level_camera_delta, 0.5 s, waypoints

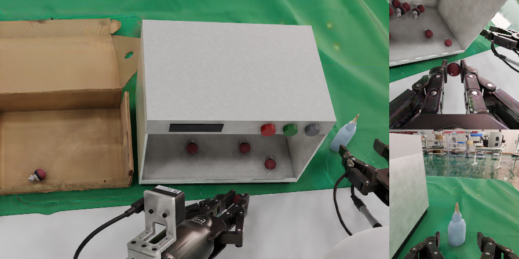R 428 821 518, -23 45 86, 97 0 26, 66. L 178 768 371, 59 43 68, 80 -45 -40, 19. Camera 886, 12 83 54, 99 -14 0

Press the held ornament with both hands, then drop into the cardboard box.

R466481454498486507484 L500500500500500500487
